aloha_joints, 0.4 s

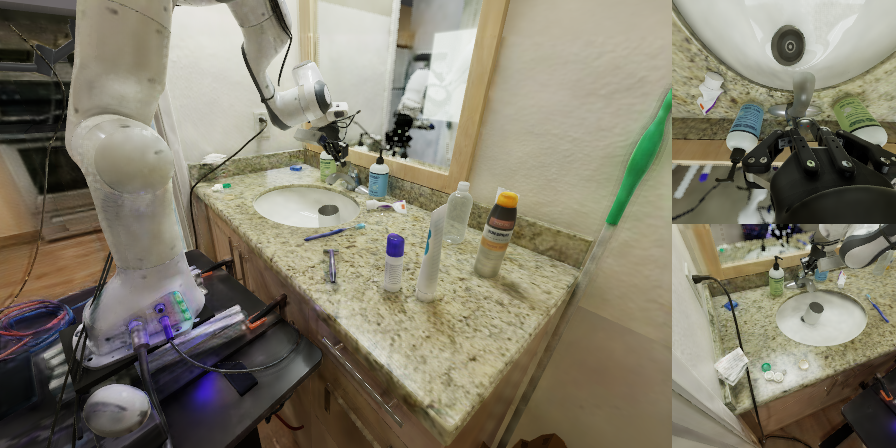R joints -1 19 11 -118 -34 158 45, 677 121 117, 44 -7 -90, 14 99 -1, 28. Camera -101 -568 383, 66 60 -45, 68 -74 1
[-0.011, 0.328, 0.196, -2.051, -0.594, 2.760, 0.792, 0.32]

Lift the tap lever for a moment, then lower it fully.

[-0.014, 0.323, 0.207, -2.062, -0.569, 2.744, 0.794, 0.57]
